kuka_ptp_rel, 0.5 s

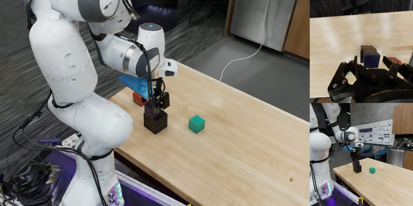R joints -8 -15 10 -167 5 155 14, 346 8 108, 2 0 -100, 28 96 1, 89. Camera -515 -486 969, 67 37 -64, 49 -87 0

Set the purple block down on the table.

PTP_REL {A1 -0.03, A2 0.12, A3 0.00, A4 -0.04, A5 -0.01, A6 0.18, A7 -0.04}
GRIP(88.4)
